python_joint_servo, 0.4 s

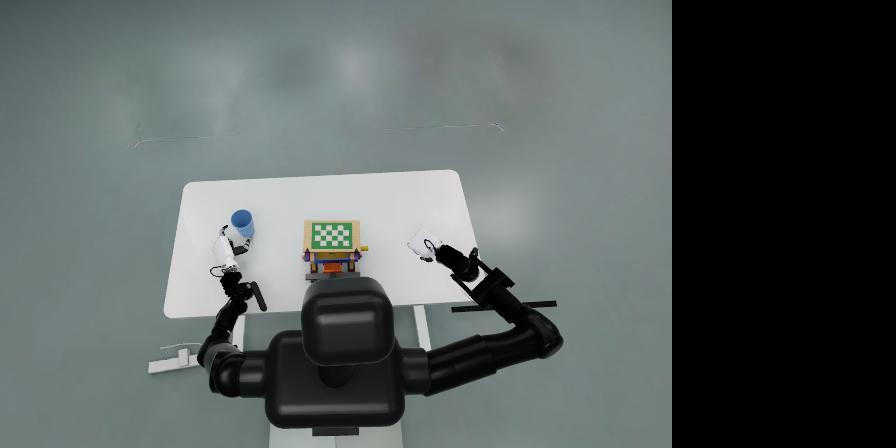R joints 77 -74 -1 105 -115 16 10, 387 -286 170, -10 14 -98, 81 58 0, 8, tips -44 127 181, -48 160 201, -49 123 148, -68 130 138, -88 137 128. L joints -18 11 -63 -54 92 41 8, 524 365 65, 87 -42 -27, 49 82 30, 86, tips 34 91 187, 33 206 193, 43 125 148, 65 130 140, 85 134 133. Camera -90 -7 1309, 47 0 -88, -1 -100 0
right.servo_j([1.336, -1.294, -0.009, 1.834, -2.010, 0.274, 0.175])
right.gripper.move(0.008)
right.move_thumb(-0.044, 0.127, 0.181)
right.move_index(-0.048, 0.160, 0.201)
right.move_middle(-0.049, 0.123, 0.148)
right.move_ring(-0.068, 0.130, 0.138)
right.move_little(-0.088, 0.137, 0.128)
left.servo_j([-0.310, 0.196, -1.105, -0.949, 1.603, 0.710, 0.144])
left.gripper.move(0.086)
left.move_thumb(0.034, 0.091, 0.187)
left.move_index(0.033, 0.206, 0.193)
left.move_middle(0.043, 0.125, 0.148)
left.move_ring(0.065, 0.130, 0.140)
left.move_little(0.085, 0.134, 0.133)

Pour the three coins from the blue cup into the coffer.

right.gripper.move(0.005)
right.move_index(-0.048, 0.161, 0.201)
left.servo_j([-0.336, 0.114, -1.191, -0.863, 1.634, 0.685, 0.102])
left.gripper.move(0.092)
left.move_index(0.034, 0.206, 0.194)
